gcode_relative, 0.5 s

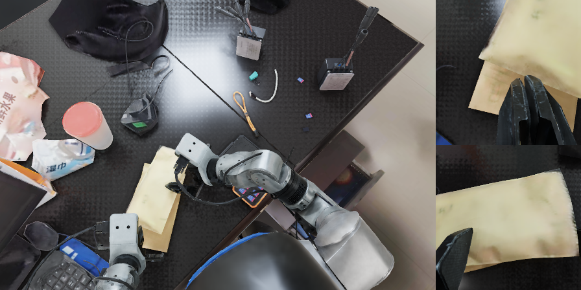R 298 -15 58, 57 57 -60, 54 -80 -25, 82. L 231 122 46, 56 -31 -77, -50 -87 -1, 0. Camera 85 13 722, 30 -19 -93, -54 -84 0

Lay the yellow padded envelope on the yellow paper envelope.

T1 G91 G1 X-10.5 Y19.0 Z-8.5 A0.0 B0.1 C1.6 S82.2
T2 G91 G1 X-13.2 Y17.7 Z-8.4 A1.0 B1.4 C1.7 S0.0
